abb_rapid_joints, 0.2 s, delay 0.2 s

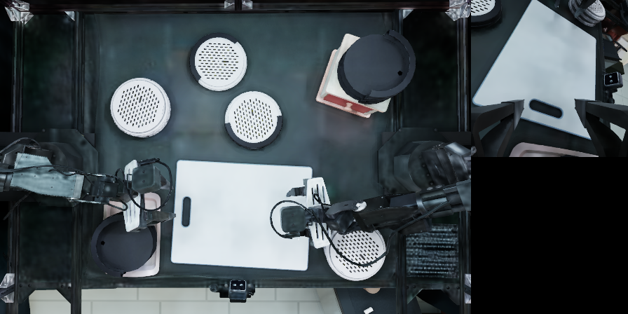R joints 21 -8 47 -21 24 34, -100 -134 69, -5 47 -88, -100 -9 1, 51. L joints -11 -25 61 -11 7 -22, -79 158 113, -19 -71 -68, -89 -17 43, 61. Camera 2 -5 867, 3 1 -100, 0 -100 -1
T_ROB_R: MoveAbsJ [21.5,-8.2,46.9,-20.7,23.5,34.1], vmax, fine, tool0;
T_ROB_R: g_MoveTo 51.5;
T_ROB_L: MoveAbsJ [-11.5,-25.0,60.5,-10.8,6.7,-22.5], vmax, fine, tool0;
T_ROB_L: g_MoveTo 61.4;

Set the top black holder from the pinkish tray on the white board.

T_ROB_R: MoveAbsJ [33.8,-16.6,52.4,-27.5,31.0,50.2], vmax, fine, tool0;
T_ROB_R: g_MoveTo 50.3;
T_ROB_L: MoveAbsJ [-16.5,-36.4,58.9,-3.0,26.4,-36.9], vmax, fine, tool0;
